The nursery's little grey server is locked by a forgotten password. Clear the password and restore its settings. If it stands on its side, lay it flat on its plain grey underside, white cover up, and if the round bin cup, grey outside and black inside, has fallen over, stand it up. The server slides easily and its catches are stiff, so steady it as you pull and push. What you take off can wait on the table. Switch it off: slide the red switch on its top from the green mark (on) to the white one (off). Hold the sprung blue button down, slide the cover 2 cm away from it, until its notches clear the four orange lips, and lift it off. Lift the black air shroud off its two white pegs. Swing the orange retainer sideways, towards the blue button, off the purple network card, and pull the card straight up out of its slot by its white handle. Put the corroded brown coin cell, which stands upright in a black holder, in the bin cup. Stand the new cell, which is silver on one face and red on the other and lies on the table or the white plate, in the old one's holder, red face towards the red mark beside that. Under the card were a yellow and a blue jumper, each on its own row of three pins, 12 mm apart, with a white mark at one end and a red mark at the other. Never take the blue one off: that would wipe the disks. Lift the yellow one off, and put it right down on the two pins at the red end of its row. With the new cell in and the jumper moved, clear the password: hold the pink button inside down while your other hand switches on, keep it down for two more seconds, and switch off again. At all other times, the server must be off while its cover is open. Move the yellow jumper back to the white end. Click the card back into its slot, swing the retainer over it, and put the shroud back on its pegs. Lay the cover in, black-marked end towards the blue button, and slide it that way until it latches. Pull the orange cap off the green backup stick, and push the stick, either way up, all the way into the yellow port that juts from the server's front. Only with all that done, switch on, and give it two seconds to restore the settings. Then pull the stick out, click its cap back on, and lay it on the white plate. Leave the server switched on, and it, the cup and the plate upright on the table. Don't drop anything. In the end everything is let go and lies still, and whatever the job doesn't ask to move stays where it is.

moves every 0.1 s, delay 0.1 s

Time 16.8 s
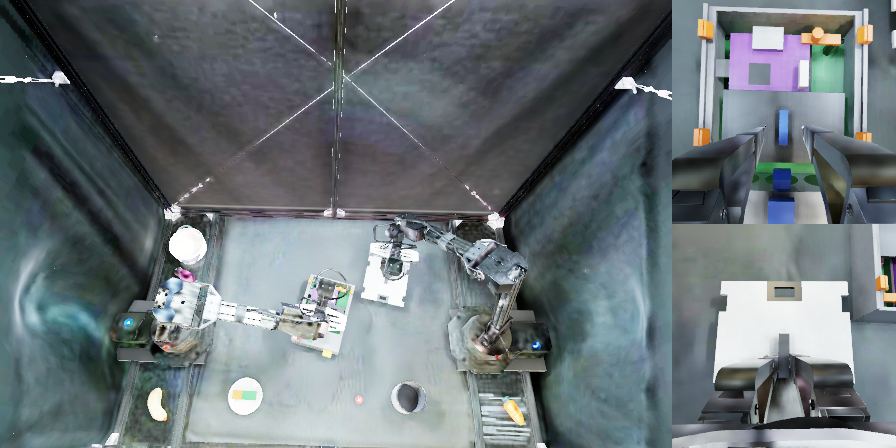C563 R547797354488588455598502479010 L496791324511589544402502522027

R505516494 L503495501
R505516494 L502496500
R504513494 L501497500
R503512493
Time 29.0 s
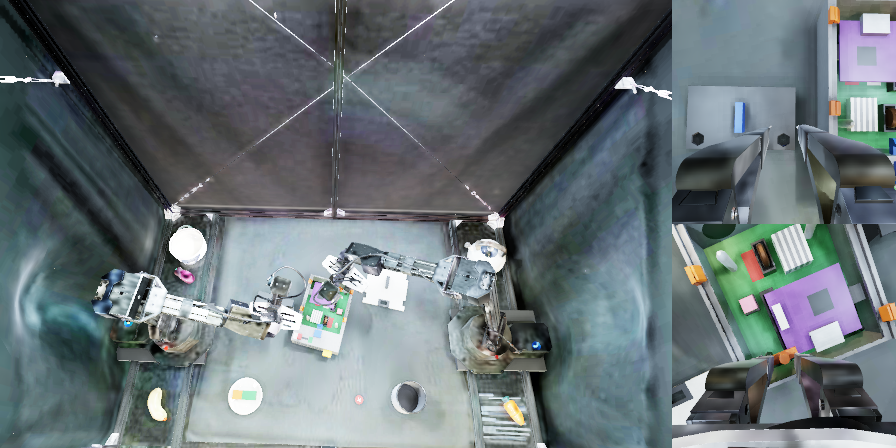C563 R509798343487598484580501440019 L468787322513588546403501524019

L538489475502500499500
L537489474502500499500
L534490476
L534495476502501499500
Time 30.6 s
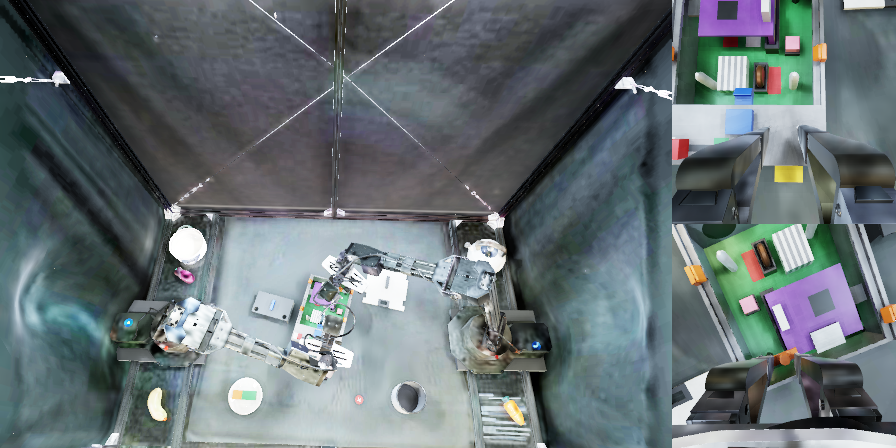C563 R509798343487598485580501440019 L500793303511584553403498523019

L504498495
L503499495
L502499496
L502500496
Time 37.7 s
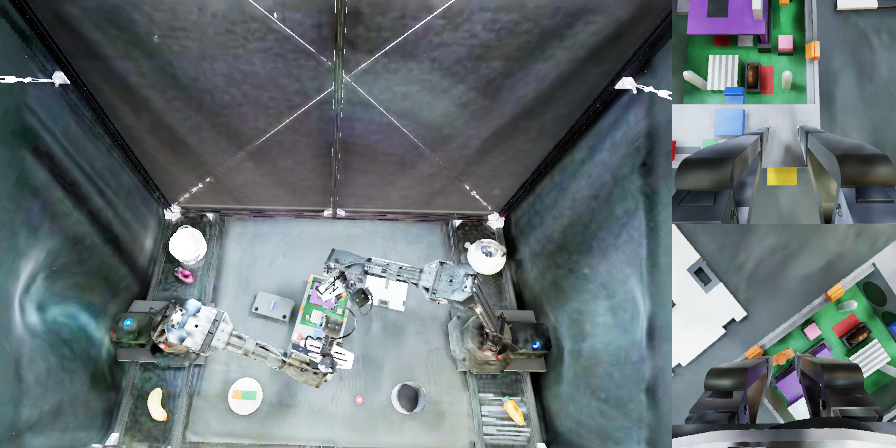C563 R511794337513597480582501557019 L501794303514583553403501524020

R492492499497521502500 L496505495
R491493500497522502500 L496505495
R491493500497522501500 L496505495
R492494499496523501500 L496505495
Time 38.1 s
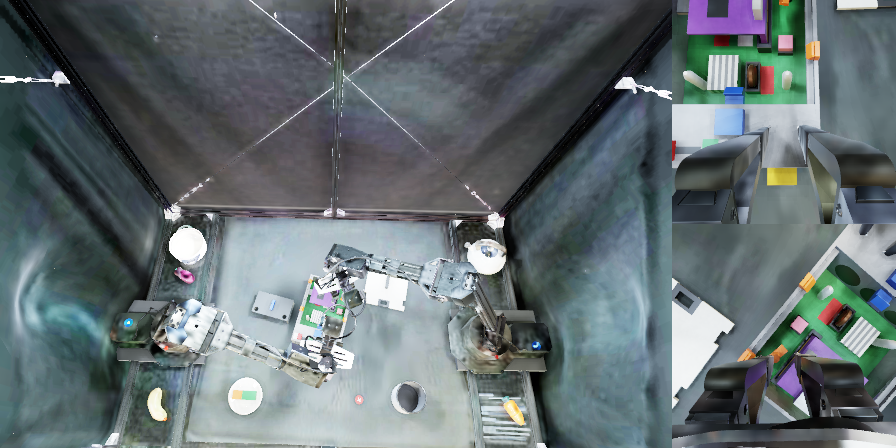C563 R509794336508596474593502536019 L501794303514583553403501524020

R491495499496523502500 L496505495
R491496499496523502500 L496505495
R493496498496523501500 L496505495
R494496498496523501500 L497504495
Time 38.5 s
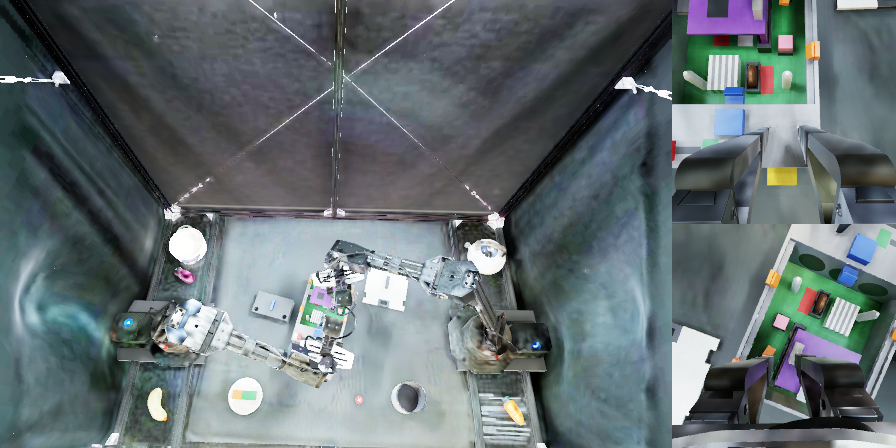C563 R506794336500595469600503509019 L501794303514583553403501524020

R494494498496522501500 L496505495
R495493498496520501500 L496505495
R495493499497518502500 L497504495
R496498499498514502500 L496505495
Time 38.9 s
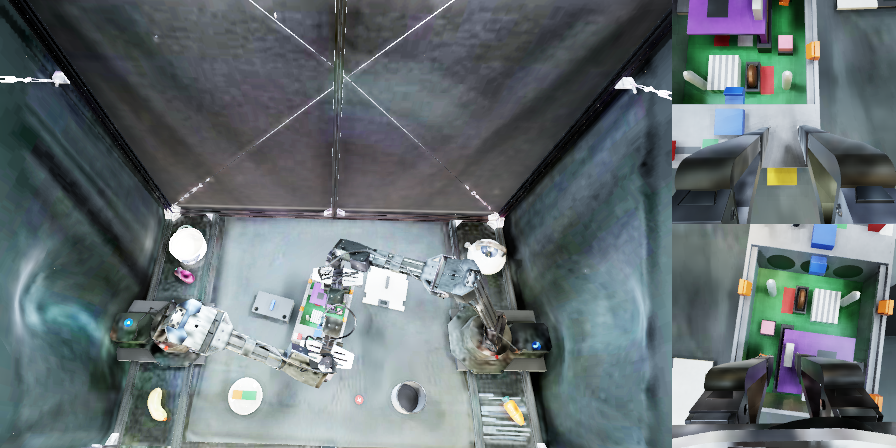C563 R504795335493594465599502484019 L501794303514583553403501524020

R496500498498510502500 L496505495
R497498499499506502500 L496505495
R499500499499504501500 L496505495
R500502499 L496505495
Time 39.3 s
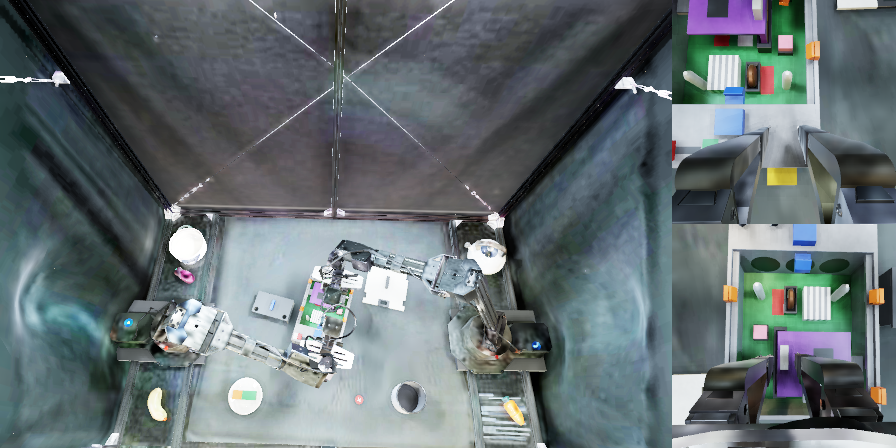C563 R503796335489593465597503477019 L501794303514583553403501524020

R500504500499502499500 L496505495
R501506500 L496505495
R501507500 L496505495
R500504500 L496505495
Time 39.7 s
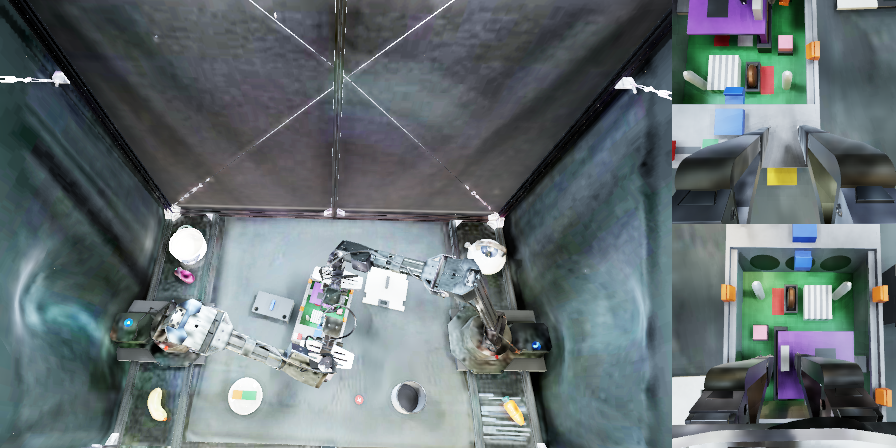C563 R503798335489593465597502476019 L501794303514583553403501524020

L496505495
L496505495
L496505495
L496505495
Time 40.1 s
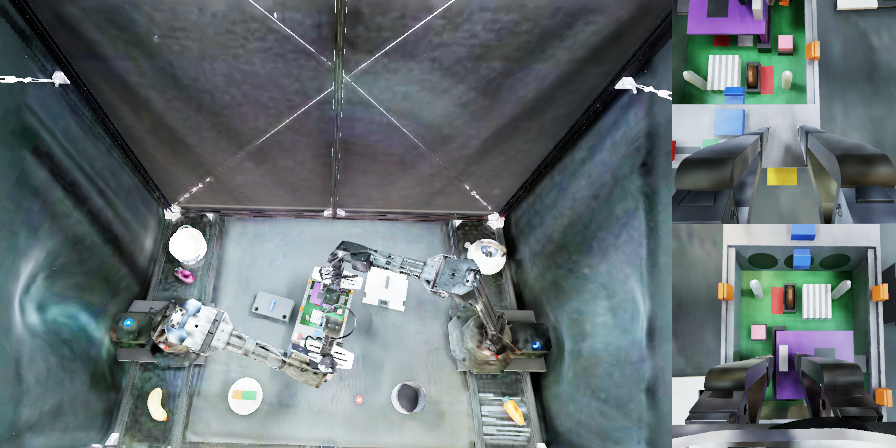C563 R503798335489593465597502475019 L501794303514583553403501524020

L496505495
L496505495
L497504495
L496505495
R500500500500500499481 L496505495
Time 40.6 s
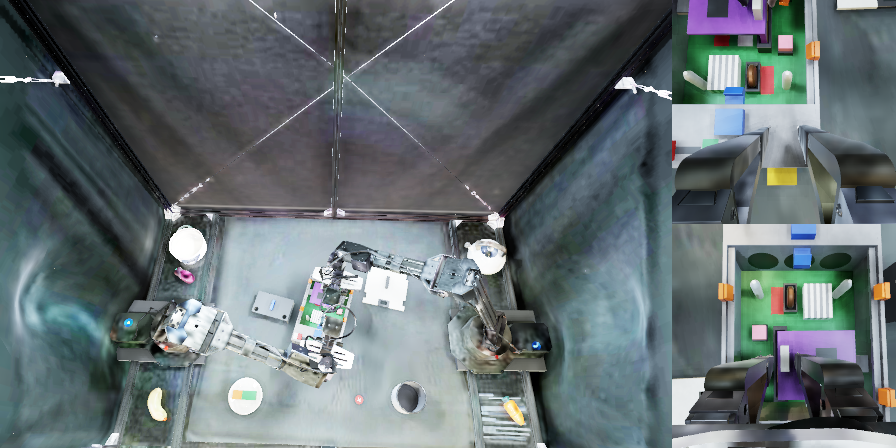C563 R503799335489593464597502475019 L501794303514583553403501524020

R500500500500500499481 L496505495
R500499500500500500494 L496505495
R500499500500500500494 L497504495
R500499500500500500494 L497504495
L496505495
L496505495
L496505495
L496505495
R499495500 L496505495
R499490500501499501494 L496505495
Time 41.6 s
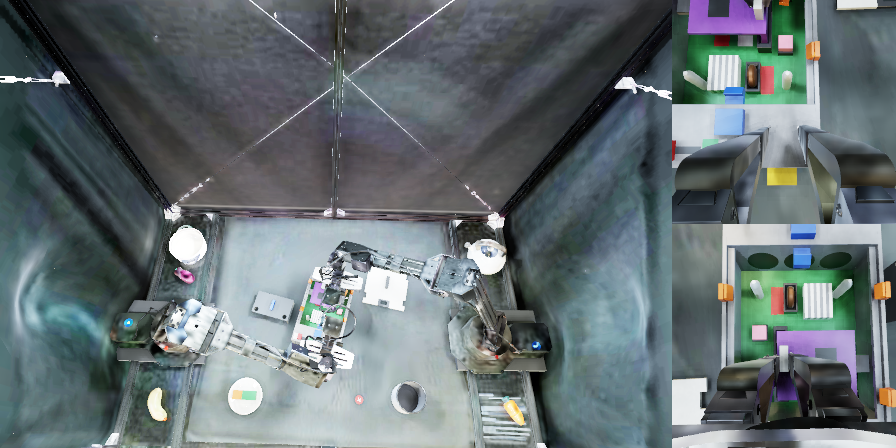C563 R504799335490593464597501474007 L501794303514583553403501524020

R498486500501499502494 L496505495
R498481501501500504494 L496505495
R497481501501500504494 L495505495
R496482500501500504494 L495505495
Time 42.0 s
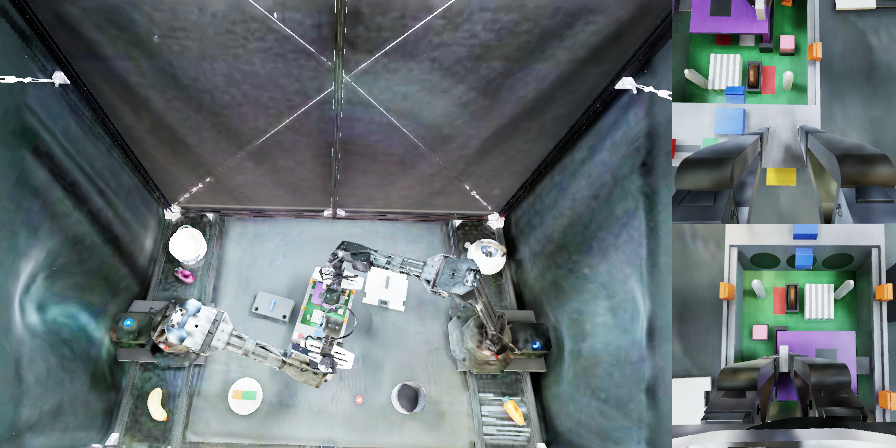C563 R504798335491593464597500475007 L502794303515583553403502524020

R496484500501500504494 L496504495
R496484500501500504494 L496505495
R496484500501500504494 L495505495
R496484500501500504494 L496505495
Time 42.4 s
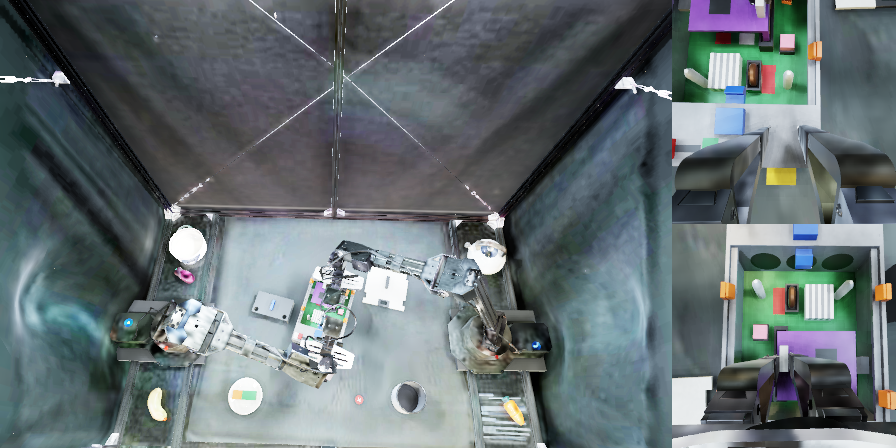C563 R504797335490593464597500475007 L502794302515583553403502525020

R496488501501500503494 L496505496
R498495501 L496504496
L496504496
R499502501 L496504496
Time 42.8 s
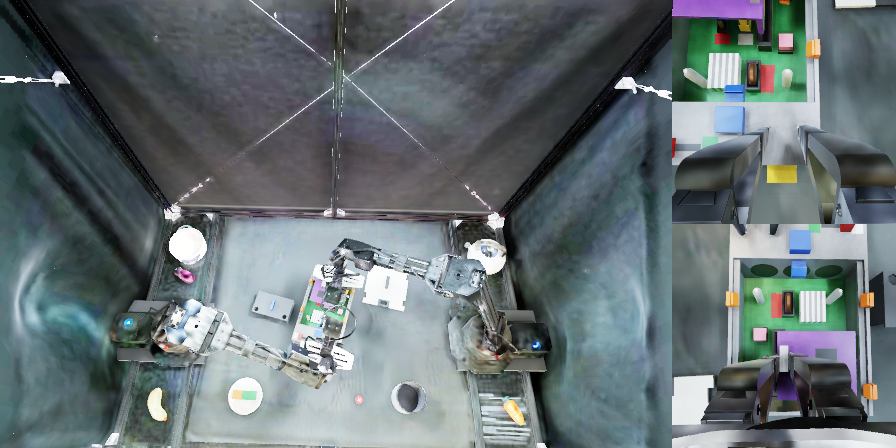C563 R503793335487593465597504475007 L501794302515583553403502525020

L496504496
L496504496
R501503500 L496504496
R501503500 L496504496
R500502500 L496504496
R501502500 L496504496
R500502500 L496504496
R501503499 L496504496
R501502499 L496504496
L496504496
L496504496
R501502500 L496504496
L496504496
L496504496
L496504496
L496504496
L496504496
R500486500 L499499498499500501514
R500471500 L503494500498500501514
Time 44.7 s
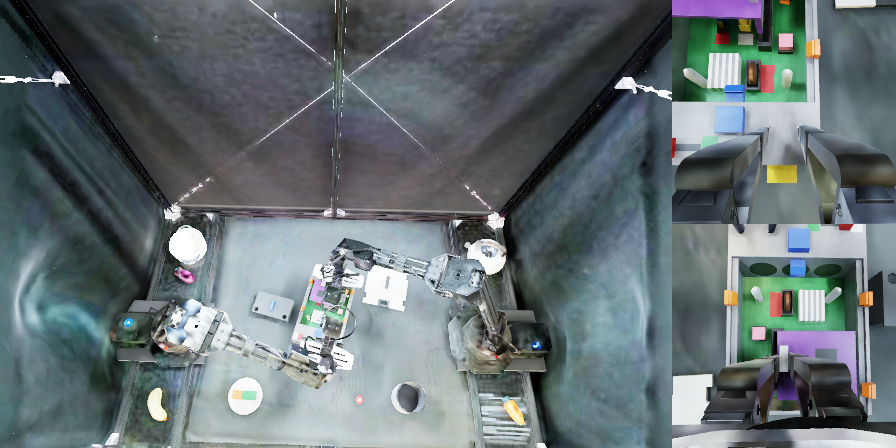C563 R504793335488593465597503475007 L502794302515583553403502525025

R499458500 L502485498498502502508
R498449501 L503474497498505502500
R499448504 L505476494498508500500
R501449507501500501494 L507479492497510499500
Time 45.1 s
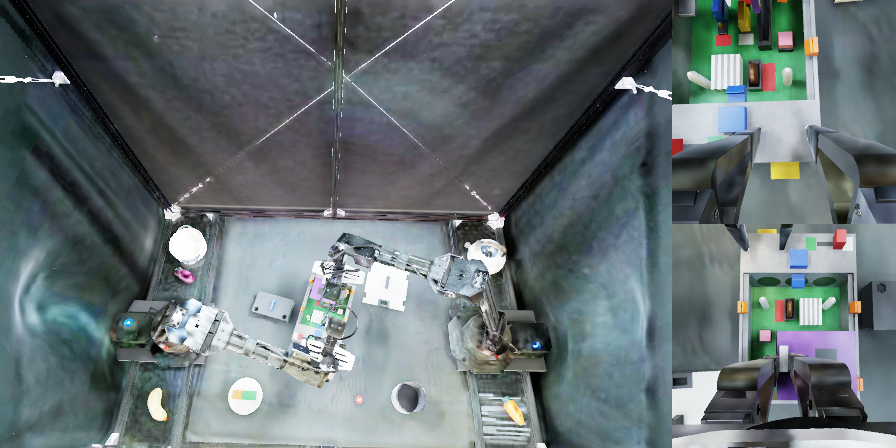C563 R504780335490593464597500475007 L501791301513585551405496531033

R508462519500501497494 L508484490497511499500
R513474532499501493494 L508487490497511499500
R516485537498501491494 L507487490497510498500
R517500538497502489494 L507486489496511498500
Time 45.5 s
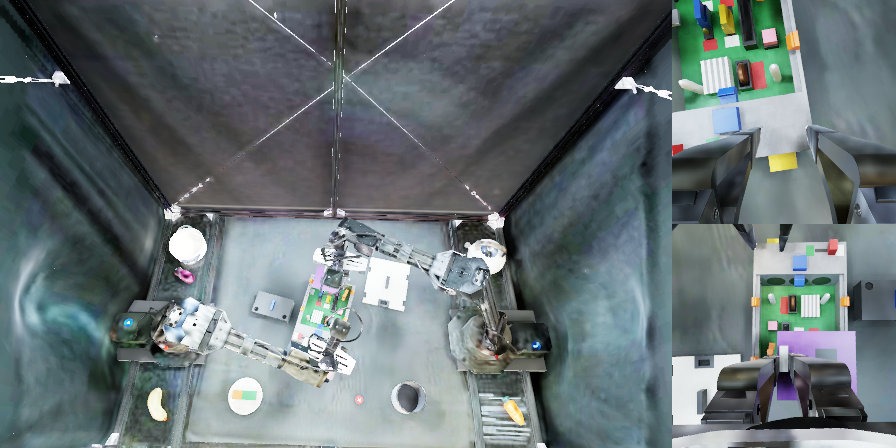C563 R507772343497593463597493475007 L503791299517587547409495542033

R516507536497501489494 L507487488496512499500
R515512534498500490494 L505489489497512500500
R513519529498500492494 L505489489497512500500
R511526524498500494494 L505489489497512499500
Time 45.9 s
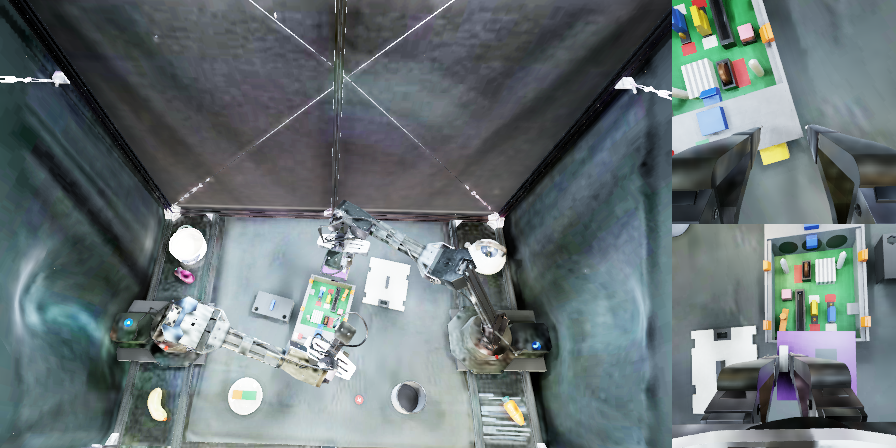C563 R513777355508591459594480474007 L505791296520589542416494555033

R509528519499500494494 L505489489497512499500
R507530517499500495494 L505489489497512499500
R507532516499500496494 L505489489496512500500
R507533515499500496494 L505489490496511500500
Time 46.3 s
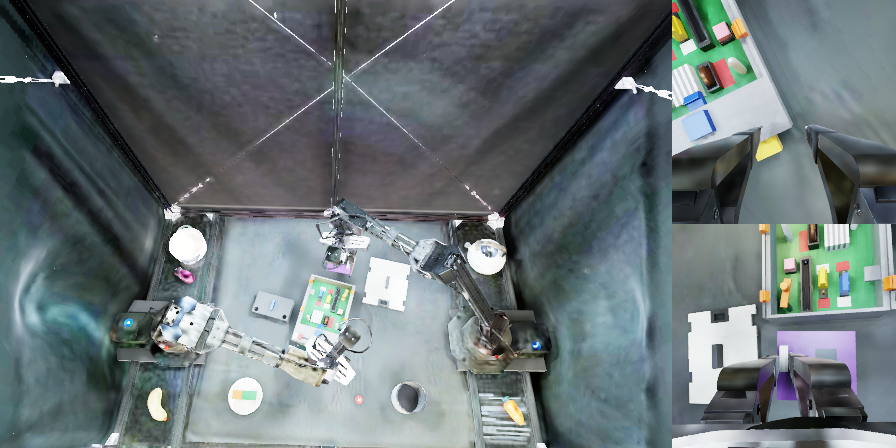C563 R516789361515589457593472474007 L506791293524590536426493567033

R504526511 L506489490496512499500
R501520507 L508488489496514499500
R499516503 L508489489496514499500
R500516501 L508490489496514499500
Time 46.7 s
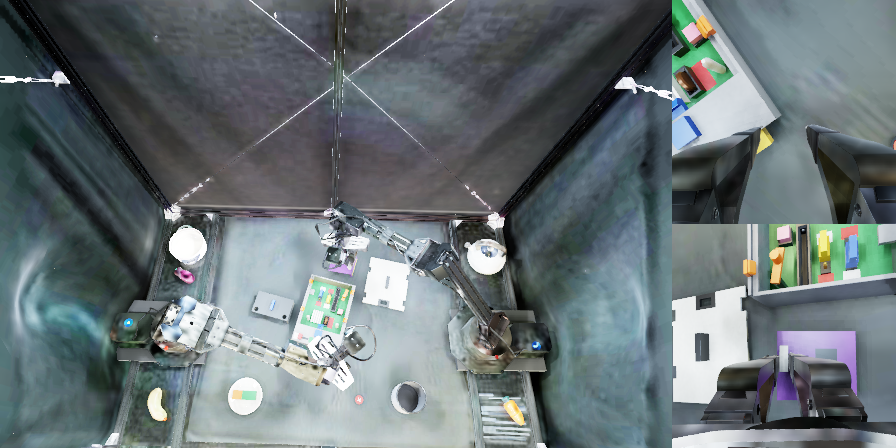C563 R516798364516589457592470474007 L507792290525592528438493578033

R501511500 L509491488496515500500
R501504500 L510492486495516500500
R502500499 L511495486495518500500
L511500484494519501500
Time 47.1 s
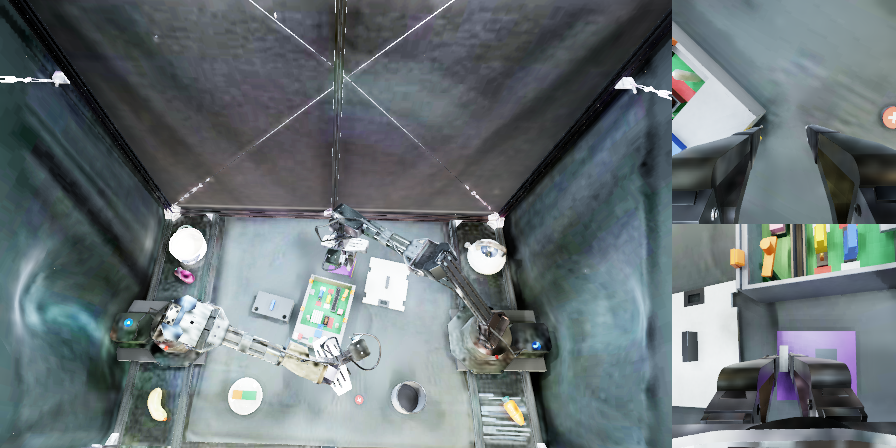C563 R516801364516589457592471474007 L509793286527595519456494590033

L509497489496512500500
R502499499 L509497490496510499500
R502499500 L509497490496510499500
R502499500 L510498490496510499500
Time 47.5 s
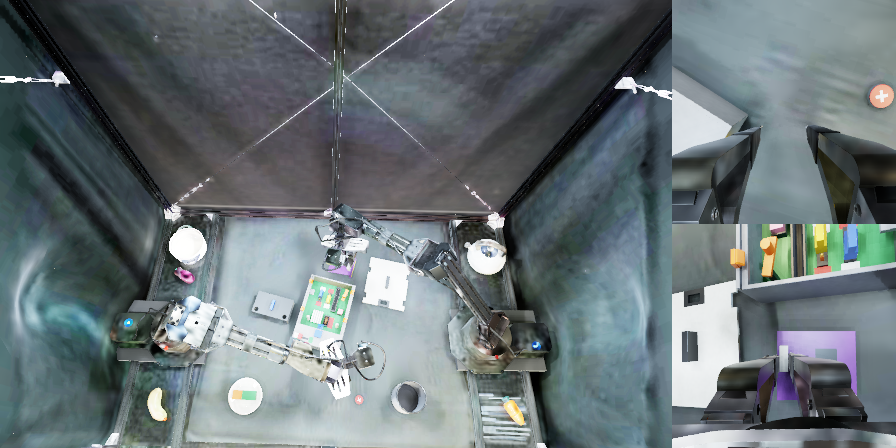C563 R516801364516589457592471474007 L510797283525596511472496596033

L508496493497506498500
L508494494498505498500
L508495494497506498500
L508495493497507498500
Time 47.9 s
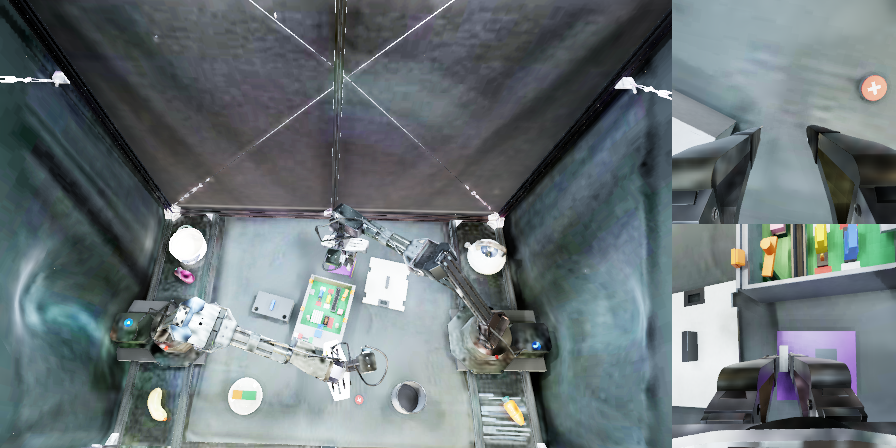C563 R516801364516589457592471474007 L511799281524597507480498598033

L509495493497507498500
L509495493497506498500
L508492495498503498500
L507490496498501497500
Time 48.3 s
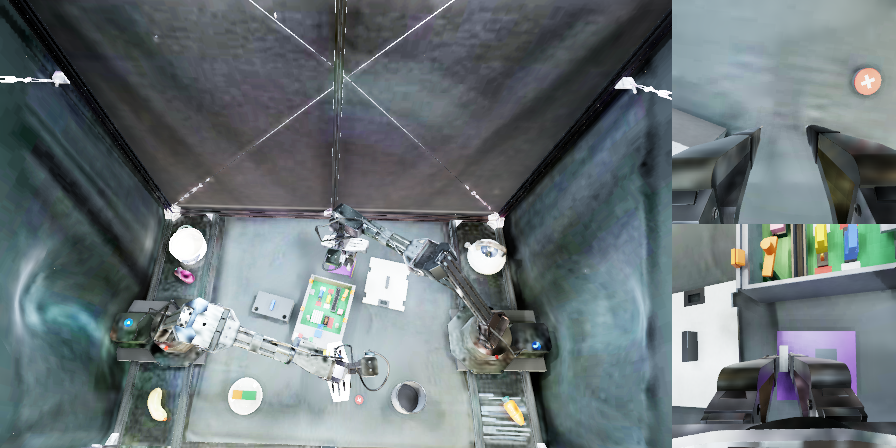C563 R516801364516589457592471474007 L511801280523597504487499599033

L506489498499501497500
L506489497498501497500
L506489498498500497500
L506489497499500497500
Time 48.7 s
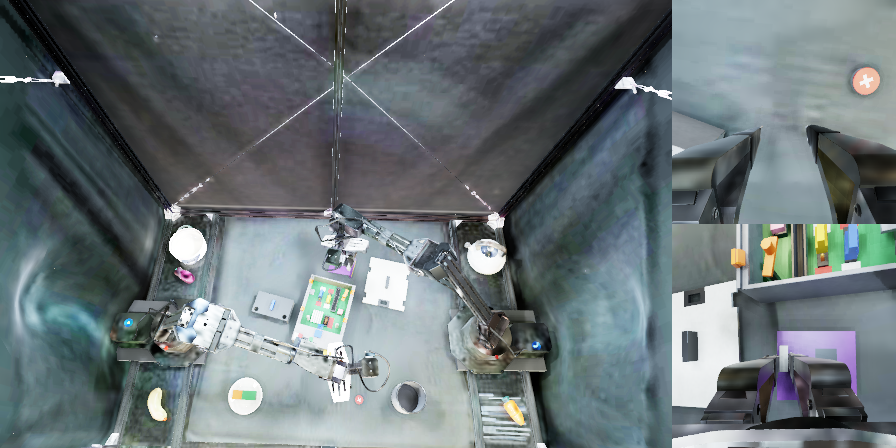C563 R516801364516589457592471474007 L512801279523597503488500599033

L505490498499500497500
L503492498
L502492499
L502493499
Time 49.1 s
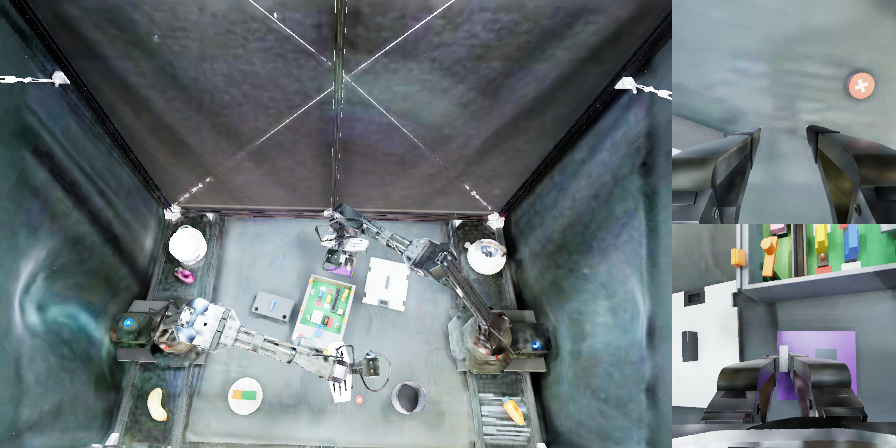C563 R516801364516589457592471474007 L513799279525597503488500599033

L501496499
L500498499
hold
hold
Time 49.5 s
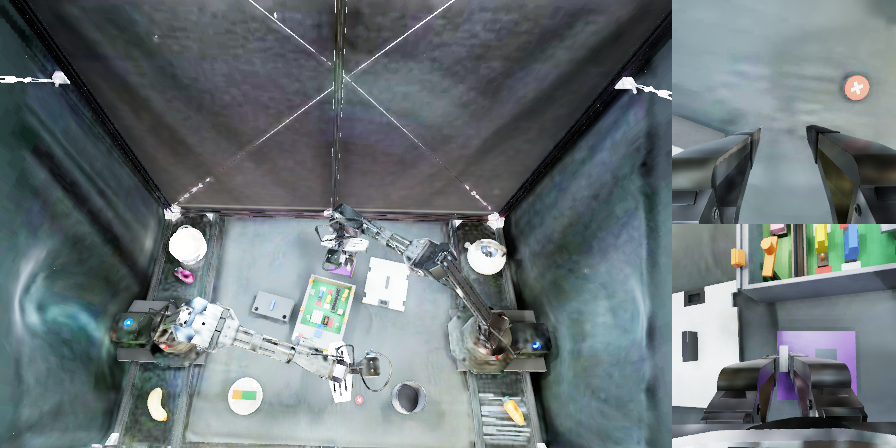C563 R516801364516589457592471474007 L513798279526597502488501599033

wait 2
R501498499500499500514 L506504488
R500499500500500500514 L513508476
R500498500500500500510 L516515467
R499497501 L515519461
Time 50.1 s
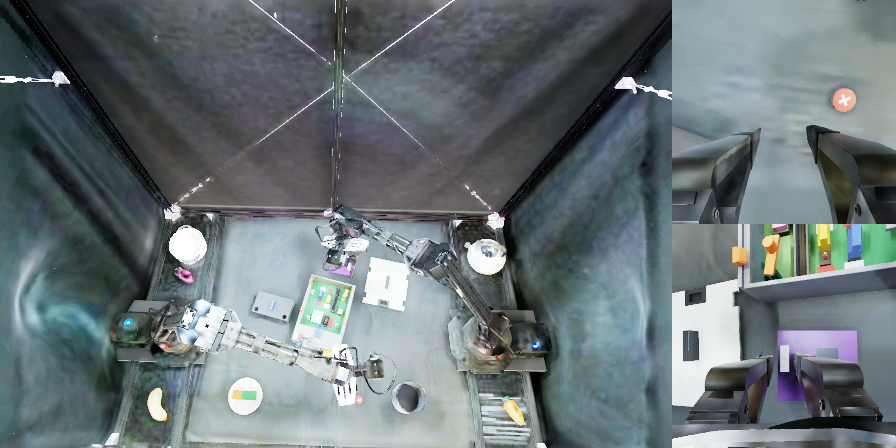C563 R517801364517589457592470474020 L518798274527596502486502599033

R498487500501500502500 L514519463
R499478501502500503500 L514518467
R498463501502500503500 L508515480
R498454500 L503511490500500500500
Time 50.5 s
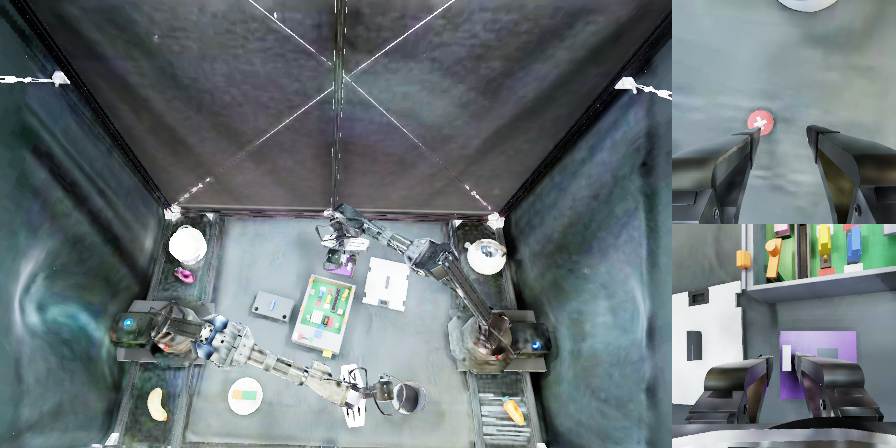C563 R517797363516589457592471475020 L523802263527596502488502599033

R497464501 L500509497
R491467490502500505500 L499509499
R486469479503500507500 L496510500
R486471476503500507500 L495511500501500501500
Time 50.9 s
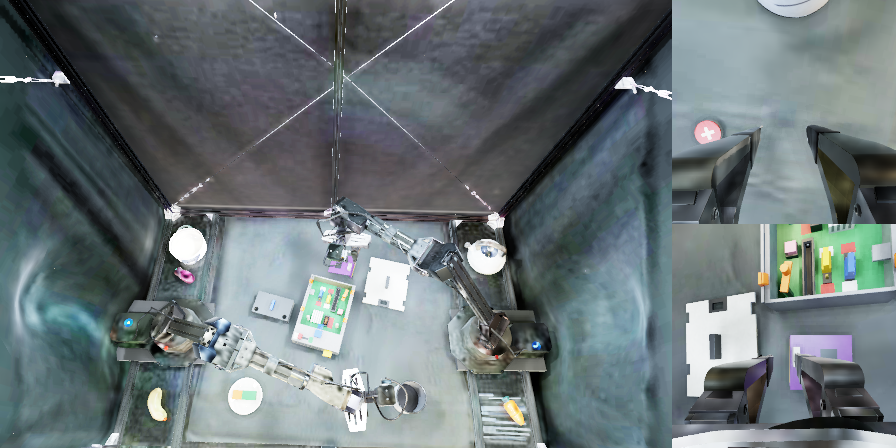C563 R516787362514590458593474474020 L524802262529596501488503599033

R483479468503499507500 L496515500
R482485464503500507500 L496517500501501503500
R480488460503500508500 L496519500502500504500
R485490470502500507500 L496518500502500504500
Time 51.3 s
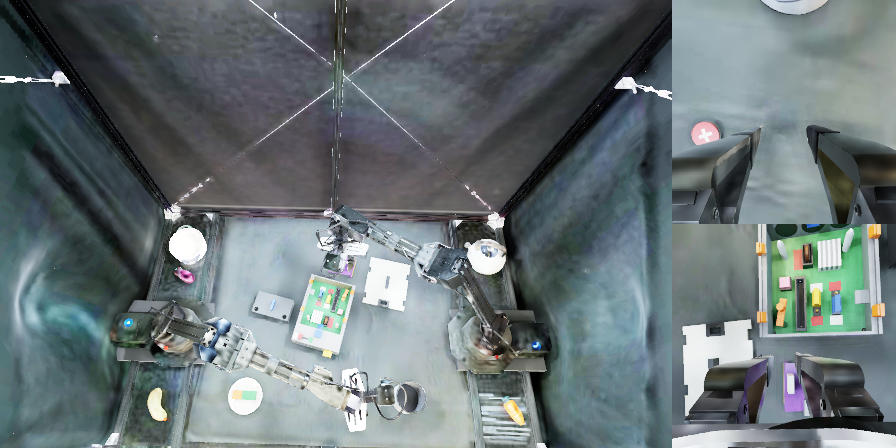C563 R511783350507592461595481473020 L523805262527596501487502599033

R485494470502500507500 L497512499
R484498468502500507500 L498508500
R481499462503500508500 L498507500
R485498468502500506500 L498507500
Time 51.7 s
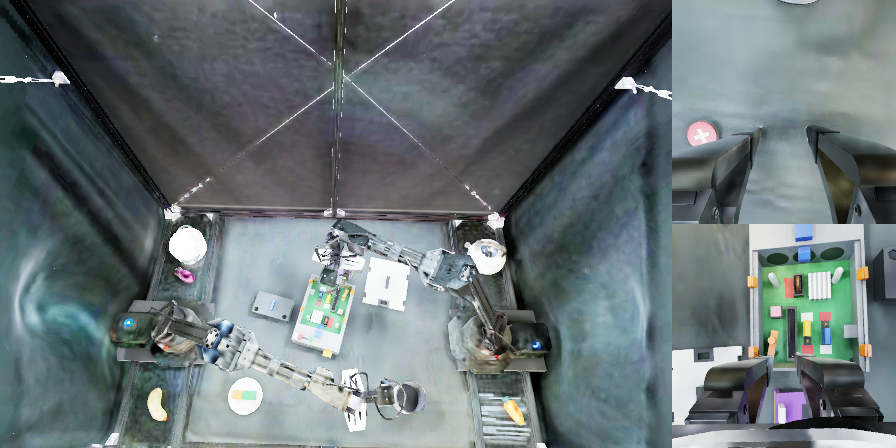C563 R505783338500593464596490474020 L523807262526596502487501599033

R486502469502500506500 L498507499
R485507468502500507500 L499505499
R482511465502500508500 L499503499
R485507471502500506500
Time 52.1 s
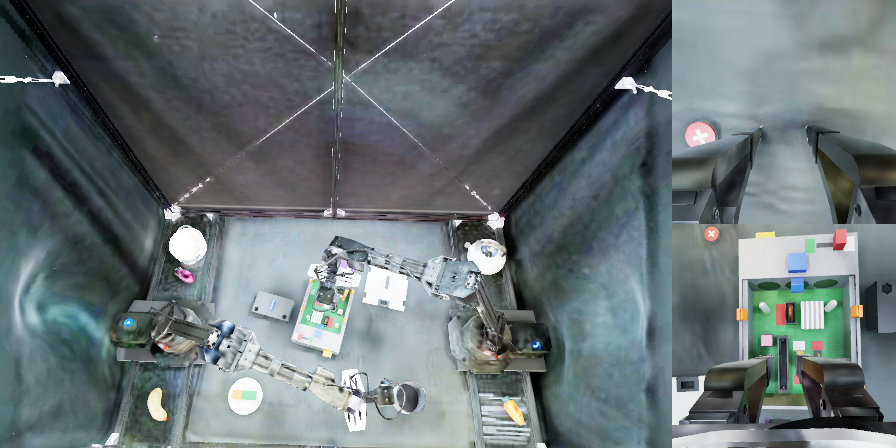C563 R501787330494594466596496474020 L523808262525597503487501599033

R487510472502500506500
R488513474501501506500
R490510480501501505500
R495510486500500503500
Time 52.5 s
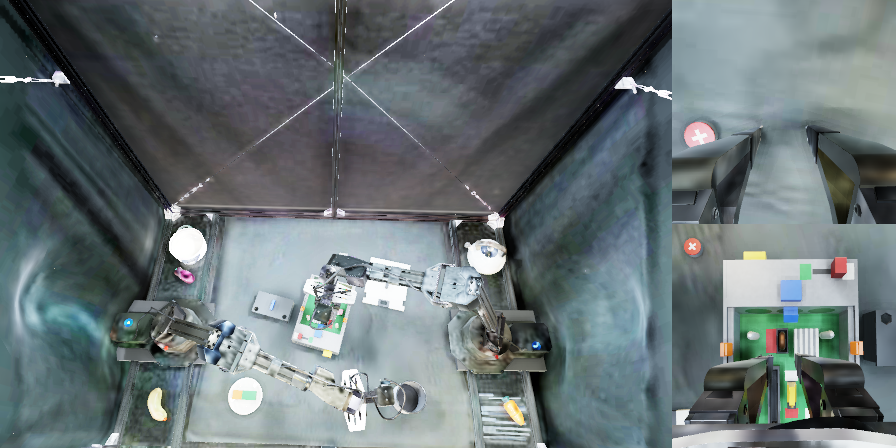C563 R498792321490594468597502474020 L523808262525597503487501599033

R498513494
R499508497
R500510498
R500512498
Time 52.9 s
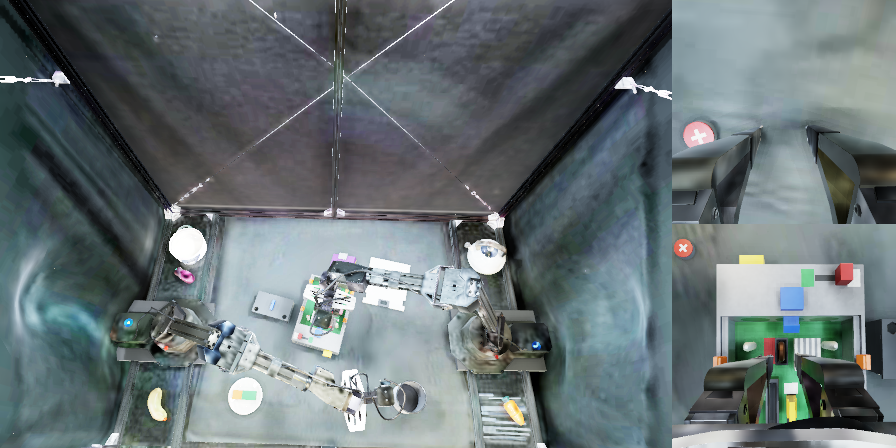C563 R498796320488594468596503474020 L523808262525597503487501599033

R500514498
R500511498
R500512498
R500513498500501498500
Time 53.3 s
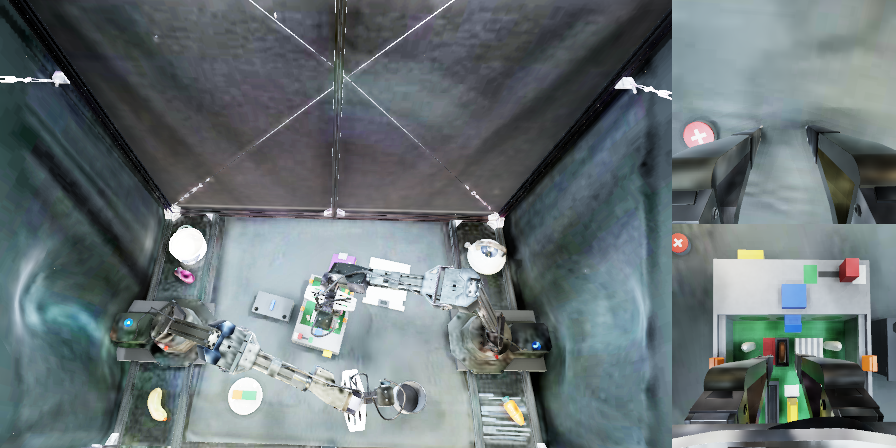C563 R498797320487594468596504474020 L523808262525597503487501599033

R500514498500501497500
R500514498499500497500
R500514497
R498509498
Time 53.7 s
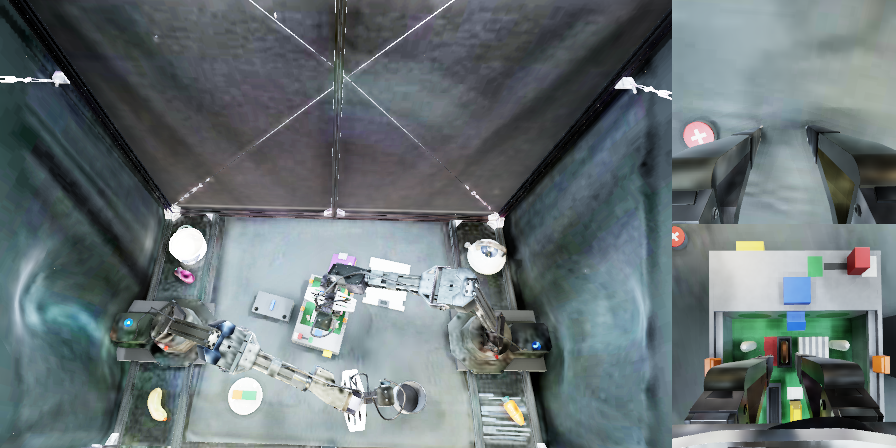C563 R498801320490594468596502474020 L523808262525597503487501599033

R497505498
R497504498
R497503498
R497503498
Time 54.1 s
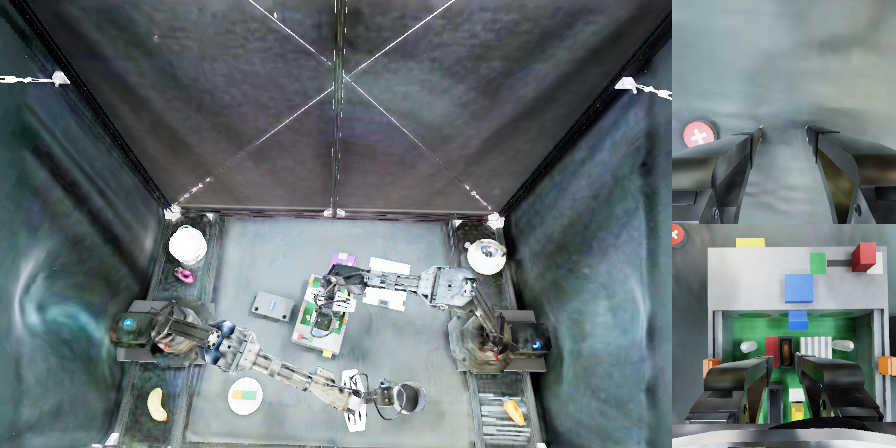C563 R499802320490594468596501473020 L523808262525597503487501599033

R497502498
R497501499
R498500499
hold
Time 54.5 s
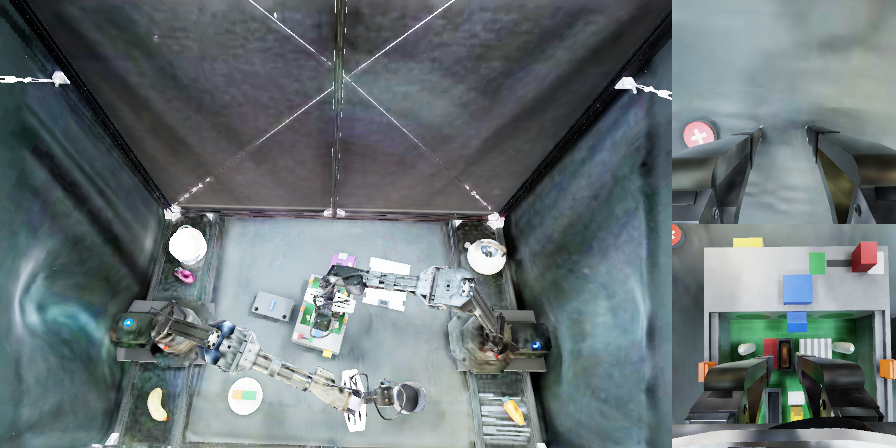C563 R498802320490594467596501474020 L523808262525597503487501599033

hold
hold
R500500500500500500480 L500488500499500498500
R500500500500500499480 L500476501499500497500
R500500500500500499493 L497476516499500497500
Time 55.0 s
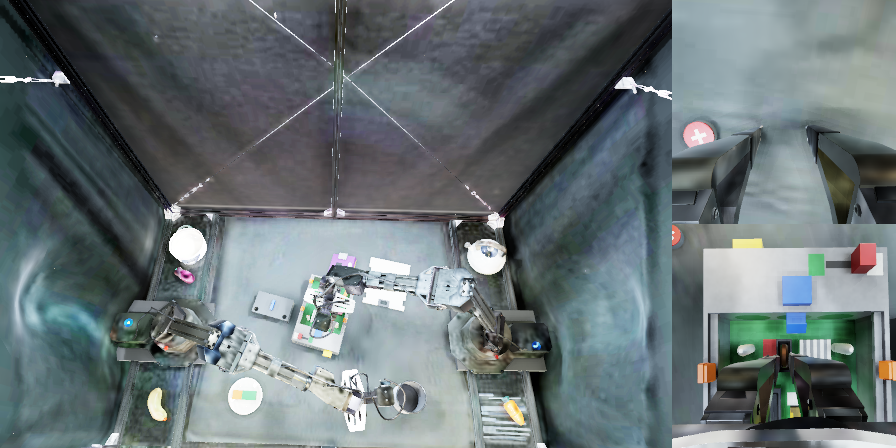C563 R498802319490594467596501474006 L523805262527596502488501599033

R500499500500500500495 L494482531
R501500500500500500495 L494491533
R501500500500500500495 L495496536
L495497533
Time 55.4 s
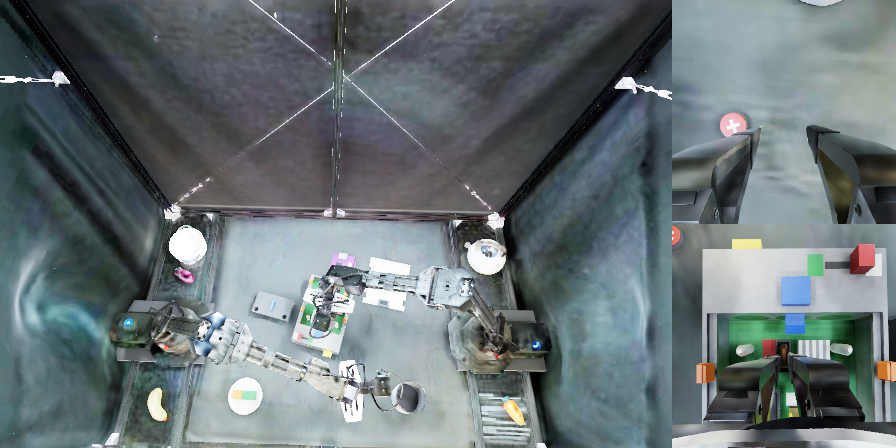C563 R498802319490594467597501474006 L521803270528596502488501599033

L495497528
L496497521
L497499514
L498502508
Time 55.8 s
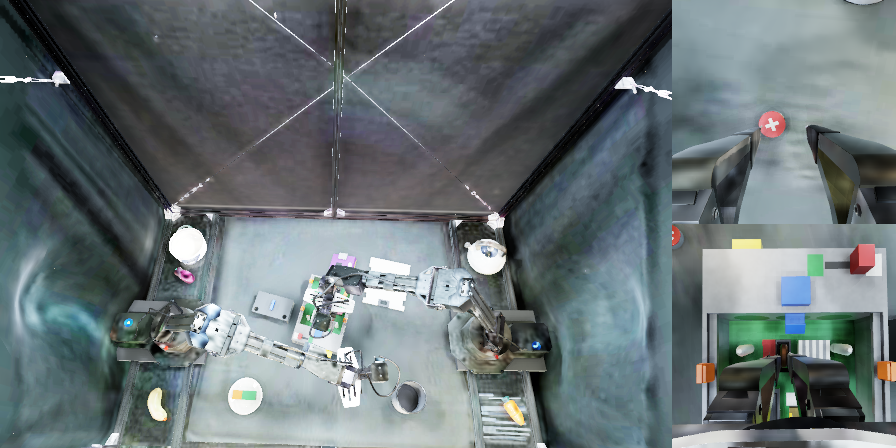C563 R498802319490594467597501474006 L520803277528596502487502599033

L498504506
L498505505
L499507505
L498509505501500502500
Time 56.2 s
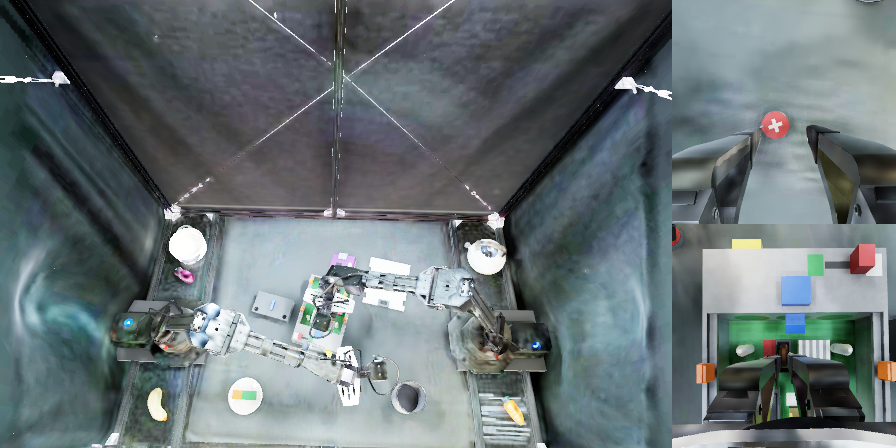C563 R498802319490594467597501474006 L520804277529596501488502599033

L498511505
L498513505501500503500
L499510504
L500506504
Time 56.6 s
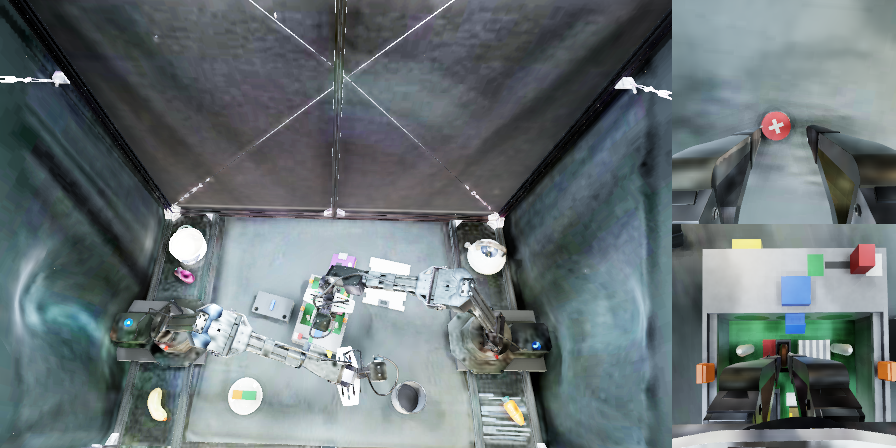C563 R498802319490594467596501474006 L519807277527596502488501599033

L500504504
L500504504
L500504504
L500504504
L500503504
L499503504
